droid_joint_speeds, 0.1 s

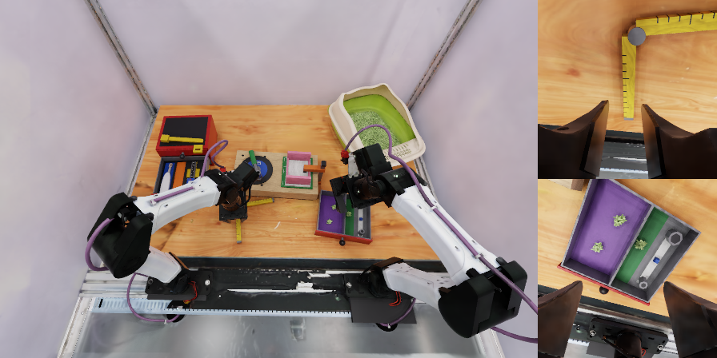R joints 19 66 55 -55 1 1, 220 -228 136, 38 12 -92, 31 -95 0, 86. L joints -40 87 54 -49 -10 -46, 197 142 56, 21 4 -98, 11 -99 -1, 36. Camera -115 11 854, 50 2 -86, 2 -100 -2

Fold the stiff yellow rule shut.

[0.00, 0.00, 0.00, 0.00, 0.00, 0.00, 0.01, -0.02, 0.09, -0.13, 0.19, 0.00, -0.02, 0.58]
